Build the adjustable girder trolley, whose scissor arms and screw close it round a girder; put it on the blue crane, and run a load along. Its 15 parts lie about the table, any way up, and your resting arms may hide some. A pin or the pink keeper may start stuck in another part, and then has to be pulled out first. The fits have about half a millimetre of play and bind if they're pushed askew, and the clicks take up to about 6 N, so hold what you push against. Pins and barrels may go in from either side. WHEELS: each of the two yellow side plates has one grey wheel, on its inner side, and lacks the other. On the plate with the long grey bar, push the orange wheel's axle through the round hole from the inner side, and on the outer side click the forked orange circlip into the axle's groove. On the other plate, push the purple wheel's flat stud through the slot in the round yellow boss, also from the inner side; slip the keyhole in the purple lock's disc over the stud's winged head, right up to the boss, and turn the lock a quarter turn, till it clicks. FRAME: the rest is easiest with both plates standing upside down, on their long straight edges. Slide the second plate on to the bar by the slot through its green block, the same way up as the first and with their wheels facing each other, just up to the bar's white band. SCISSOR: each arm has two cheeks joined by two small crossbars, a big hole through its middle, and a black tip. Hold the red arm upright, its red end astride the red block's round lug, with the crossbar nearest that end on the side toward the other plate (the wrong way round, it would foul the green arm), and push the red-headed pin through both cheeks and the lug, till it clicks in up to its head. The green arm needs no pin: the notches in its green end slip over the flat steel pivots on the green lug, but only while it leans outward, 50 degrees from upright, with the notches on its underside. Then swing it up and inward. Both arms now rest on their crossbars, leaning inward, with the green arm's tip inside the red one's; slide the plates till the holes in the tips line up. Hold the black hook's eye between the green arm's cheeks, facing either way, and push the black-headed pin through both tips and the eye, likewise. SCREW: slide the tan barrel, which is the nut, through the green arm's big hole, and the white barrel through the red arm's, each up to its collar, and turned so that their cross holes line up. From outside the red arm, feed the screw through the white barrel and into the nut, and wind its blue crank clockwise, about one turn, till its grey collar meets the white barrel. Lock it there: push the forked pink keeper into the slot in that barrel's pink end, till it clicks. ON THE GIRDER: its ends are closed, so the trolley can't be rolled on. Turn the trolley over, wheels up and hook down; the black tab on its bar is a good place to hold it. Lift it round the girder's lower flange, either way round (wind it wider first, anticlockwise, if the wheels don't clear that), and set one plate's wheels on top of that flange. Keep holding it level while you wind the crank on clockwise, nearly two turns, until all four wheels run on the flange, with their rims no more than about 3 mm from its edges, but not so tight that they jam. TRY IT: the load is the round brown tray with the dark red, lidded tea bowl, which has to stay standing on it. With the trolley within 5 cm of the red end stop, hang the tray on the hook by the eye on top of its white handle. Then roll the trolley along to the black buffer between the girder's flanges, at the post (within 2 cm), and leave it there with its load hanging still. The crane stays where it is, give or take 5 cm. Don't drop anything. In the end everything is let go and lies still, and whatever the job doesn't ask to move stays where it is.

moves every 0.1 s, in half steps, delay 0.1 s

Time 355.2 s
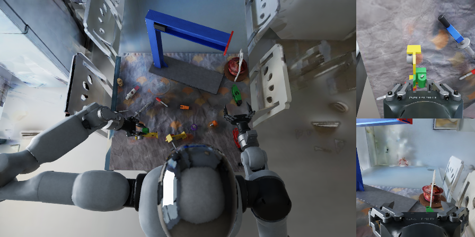C572 R562767361488528595599500512102e581743198 L456781326552585505491500600029e361678261

L517506513498466500490
L515508515500466500490
L517508513500466500490
L519508513498466500490
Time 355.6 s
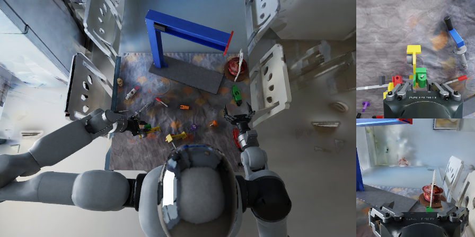C572 R562767361488528595599500512102e581743198 L459782332549585519464499593029e361678261

L519508513498466500490
L517508515500466500490
L519510513500466500490
L519512513498468500490
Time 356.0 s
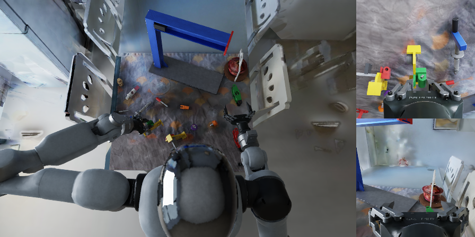C572 R562767361488528595599500512102e581743198 L462783337542585532440499580029e361679267

L521512517498468500490
L517512519500470500490
L515506511500482500490e510520534
L510508510500488500490e507518524
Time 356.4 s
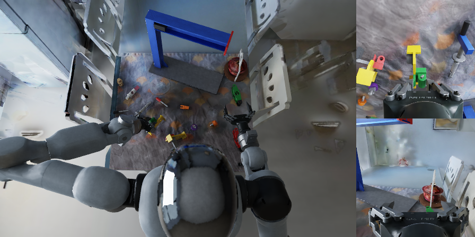C572 R562767361488528595599500512102e581743198 L465785341534585540424500564029e364682277

L509508512502488500490
L507508512500488500490
L506508510500488500490
L507508514502488500490
